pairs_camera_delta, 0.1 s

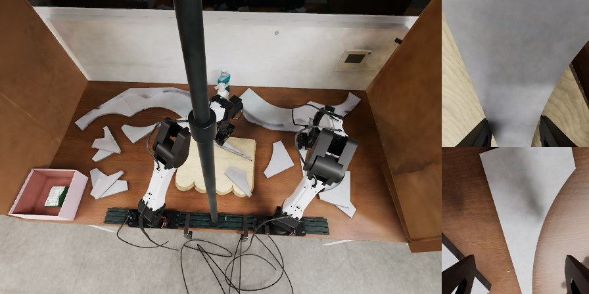R 390 12 980, 1 48 88, 97 20 -12, 64. L 5 -27 976, -1 49 87, 61 -69 39, 36. Camera 916, -1 -48 -87

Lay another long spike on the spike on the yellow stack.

R: position x=+0 y=+0 z=+0 rotation rx=+0.0 ry=+0.0 rz=+0.1 grip=-1 | L: position x=+1 y=+0 z=-2 rotation rx=+0.1 ry=+0.3 rz=-0.3 grip=-36
